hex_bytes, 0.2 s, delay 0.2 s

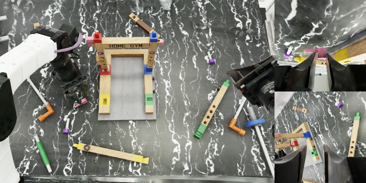R 266 560 248, -6 55 83, 71 61 -35, 31. L -171 762 256, 14 96 -22, 85 0 52, 16. Camera 803, 2 94 34, 100 -2 0

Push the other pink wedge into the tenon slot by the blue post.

800800800800800800AB27E78376D279191E859FE9
